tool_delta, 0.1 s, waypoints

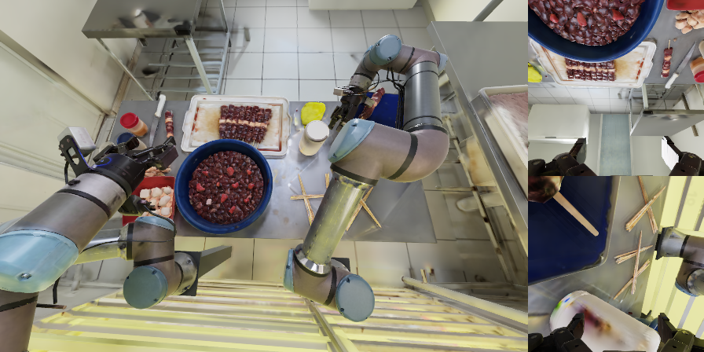R 284 684 416, -42 53 -73, 5 -79 -61, 87. L -275 394 218, 4 54 84, -100 3 3, 88. Camera 812, -2 95 30, 100 2 0

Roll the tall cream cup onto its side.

R497496504500500500500
